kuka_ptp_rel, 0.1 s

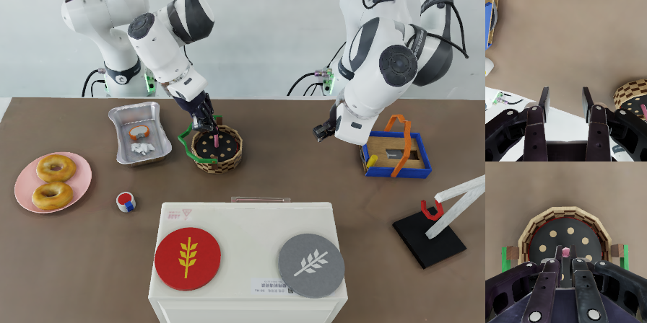R joints 21 -14 15 -149 42 149 -81, 368 -82 101, 5 42 -90, 100 -10 1, 10. L joints -63 1 41 -115 -14 99 -44, 435 209 163, -35 -11 -93, 48 -87 -8, 40. Camera 1059 -40 887, -59 4 -80, 2 100 3

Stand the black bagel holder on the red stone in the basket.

R: PTP_REL {A1 -0.05, A2 0.10, A3 0.03, A4 0.11, A5 -0.06, A6 -0.02, A7 0.08}
R: GRIP(40.2)
L: PTP_REL {A1 -0.29, A2 1.37, A3 -1.09, A4 0.47, A5 3.55, A6 -0.89, A7 5.57}
L: GRIP(40.0)
